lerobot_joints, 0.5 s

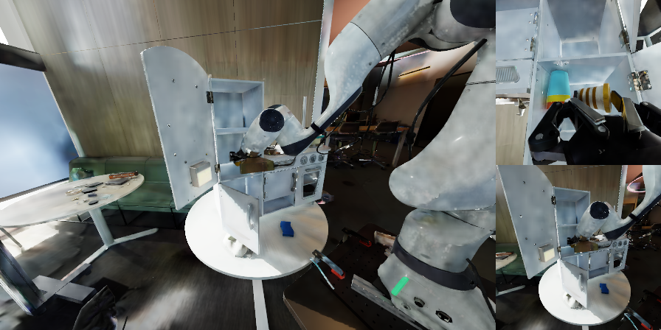R joints -27 -5 55 -133 -91 155 118, 571 257 467, 82 -10 -56, 15 99 5, 67. Camera -32 533 669, 84 -44 -32, -47 -88 -3
{"j1.pos": -27.0, "j2.pos": -5.3, "j3.pos": 54.6, "j4.pos": -133.2, "j5.pos": -90.8, "j6.pos": 155.2, "j7.pos": 117.7, "grip.pos": 76}

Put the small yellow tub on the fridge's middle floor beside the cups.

{"j1.pos": -25.0, "j2.pos": 16.9, "j3.pos": 54.0, "j4.pos": -122.7, "j5.pos": -107.6, "j6.pos": 143.4, "j7.pos": 123.0, "grip.pos": 31}
